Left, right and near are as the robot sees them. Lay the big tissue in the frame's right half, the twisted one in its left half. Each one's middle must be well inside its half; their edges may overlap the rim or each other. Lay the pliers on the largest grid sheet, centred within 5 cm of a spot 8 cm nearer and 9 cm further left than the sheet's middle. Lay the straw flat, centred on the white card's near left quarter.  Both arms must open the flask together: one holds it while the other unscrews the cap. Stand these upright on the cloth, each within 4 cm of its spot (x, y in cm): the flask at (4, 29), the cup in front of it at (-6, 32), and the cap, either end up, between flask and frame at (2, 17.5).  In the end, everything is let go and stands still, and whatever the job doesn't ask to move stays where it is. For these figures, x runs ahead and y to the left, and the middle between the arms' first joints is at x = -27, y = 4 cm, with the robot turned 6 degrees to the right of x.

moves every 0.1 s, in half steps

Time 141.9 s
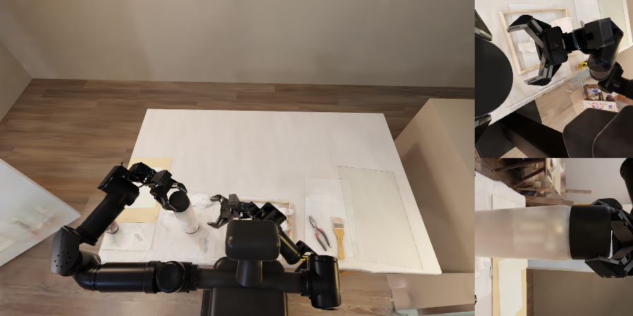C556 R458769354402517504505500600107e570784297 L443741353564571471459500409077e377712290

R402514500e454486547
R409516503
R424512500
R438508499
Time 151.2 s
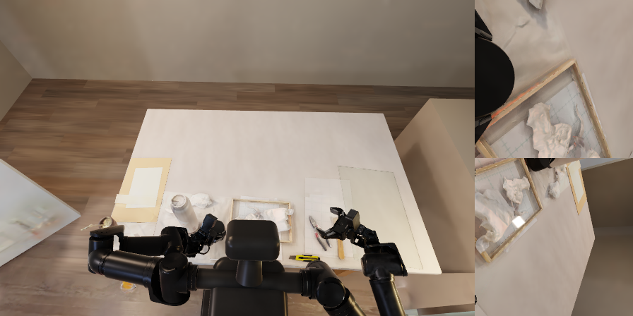C556 R587766348431543559565500576107e618744231 L476812350540571558582500443077e381729300

R516496501 L498544496
L500522500
L500508500
hold
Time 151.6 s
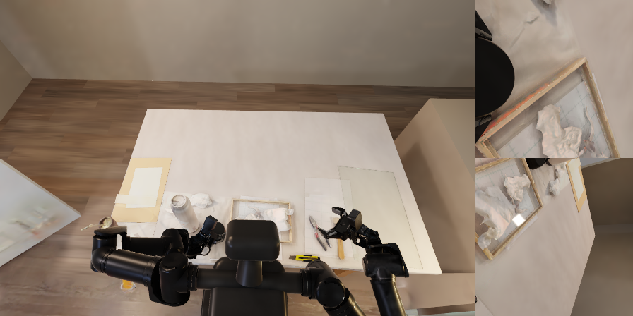C556 R588765348432543559566500575107e617744231 L475816350540571558582500443077e382732302

hold
L500500500500500498518
L500500500500500500518
L498500500500500500515
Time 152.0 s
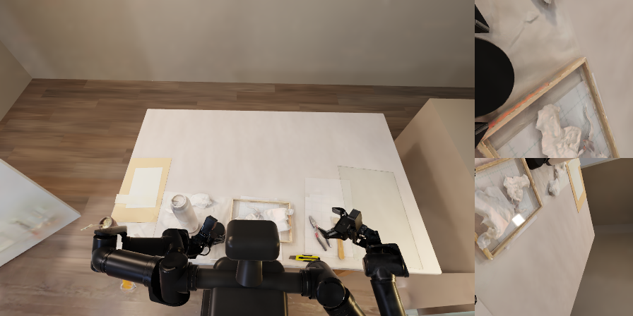C556 R588765348432542559566500575107e617744231 L476816350540571558582500443092e382732301

hold
hold
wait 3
L491472489
L484444479
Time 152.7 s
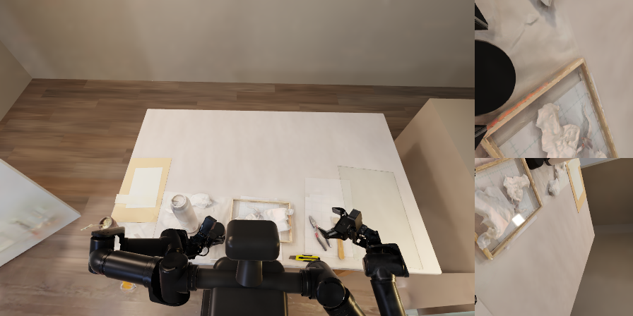C556 R588765348432542559566500575107e617744231 L475814349540571558582499443094e381730300

L465420459502488498500
L448408446506478496500
L426438426509458493500
L408472415513442489500
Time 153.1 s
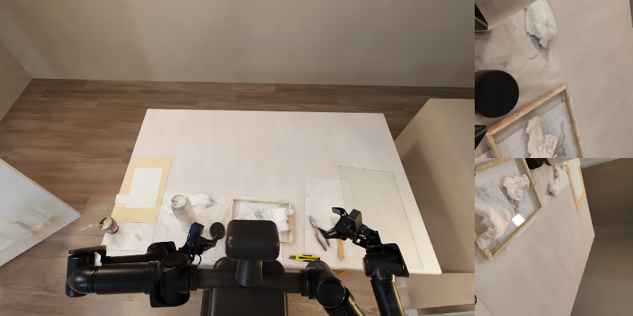C556 R588765348432542559566500575107e617744231 L462796339529562573593500463094e377716281

L398500400507436487500
L393508403505434486500
L384506425507436487500
L382504445507440487500
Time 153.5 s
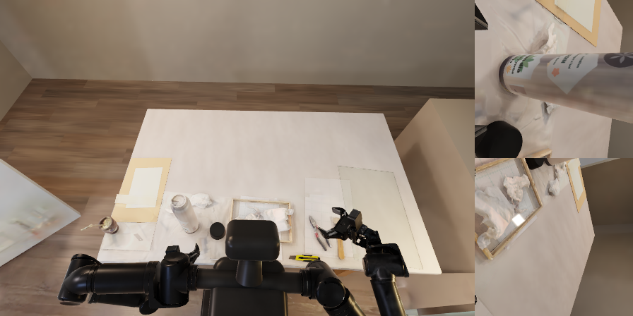C556 R588765348432542559566500575107e617744231 L438793325495553585599491511094e377715276

L375498478509446489500
L375492502511450489500
L368488520513450493500
L371486528513454493500
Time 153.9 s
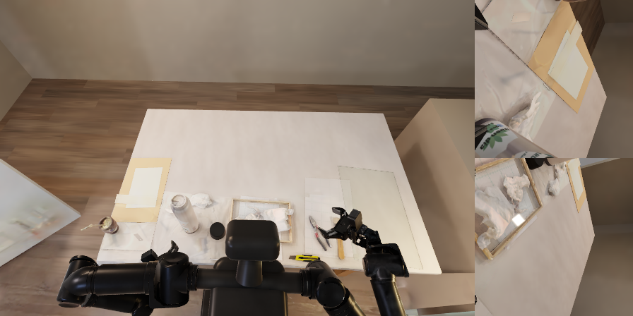C556 R588765348432542559566500575107e617744231 L411792325468548581587481546094e377714274

L371482532515454493500e506474454
L371480534515454493500e506476452
L371478534515452491500
L375478534515454493500
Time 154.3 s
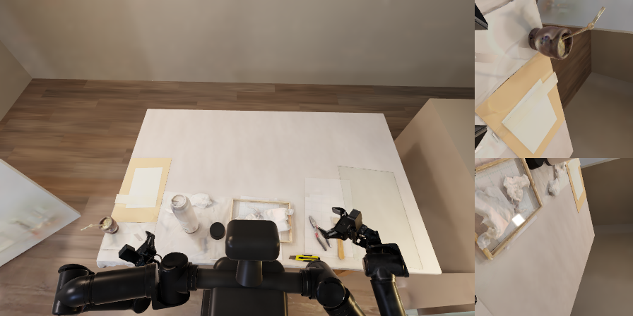C556 R588765348432542559566500575107e617744231 L384789331444545570564471571094e378710267

L377478534515456493500
L375478534515456493500e507492466
L377476534515456493500e509504459
L379472539519454491500
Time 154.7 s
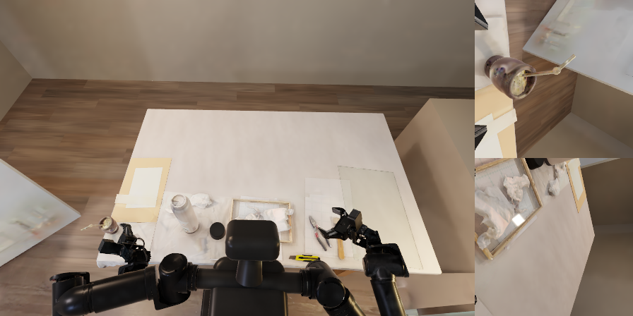C556 R588765348432542559566500575107e617744231 L357787336425544550535462586094e379709263

L399474538517464493500
L421478534512472497500
L456486519506484498500
L489492513e503512490
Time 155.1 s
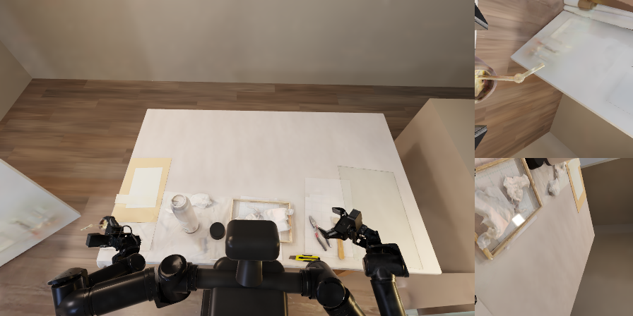C556 R588765348432542559566500575107e617744231 L344783341419543540519455587094e379711262

L502498504e503508488
hold
hold
hold
hold
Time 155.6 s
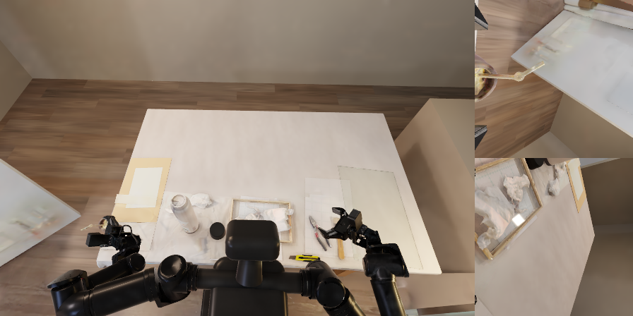C556 R588765348432542559566500575107e617744231 L344783341419543540519455587094e379712262

L481516509500498500460
L461530517500496500460
L458528523500498500460
L462522523500500500475
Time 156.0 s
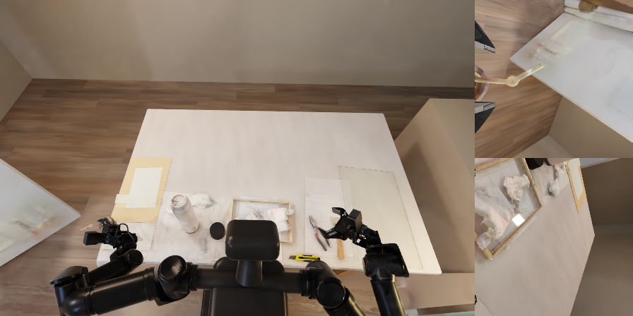C556 R588765348432542559566500575107e617744231 L337788343418543538517455588049e378715265

L464518521502500502487
L468516520502500502495
L483510513
L496502506
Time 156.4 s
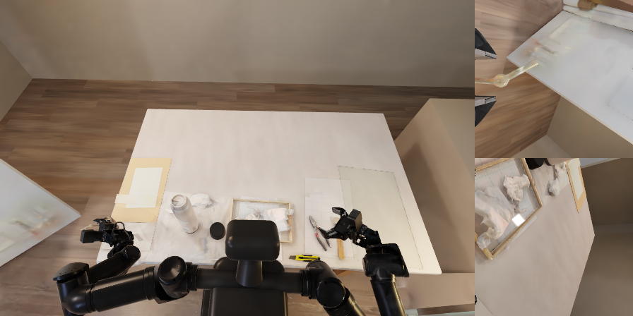C556 R588765348432542559566500575107e617744231 L332791346418542538517455588040e378717267

hold
hold
hold
L502500502500500500460
L502500502500500500460
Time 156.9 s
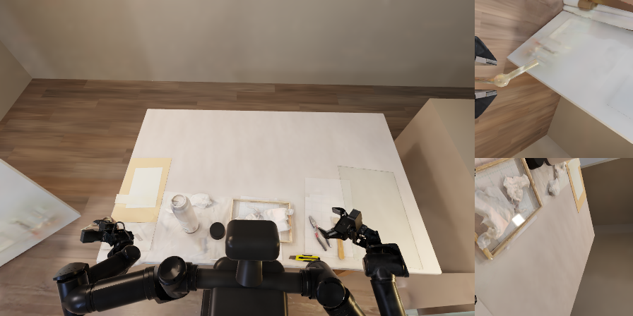C556 R588765348432542559566500575107e617744231 L332791346418542538517455588018e378717267

L502500502500500500473
L500500500500500500492
L500500500500500500492
L500500500500500500492
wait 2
L489476491
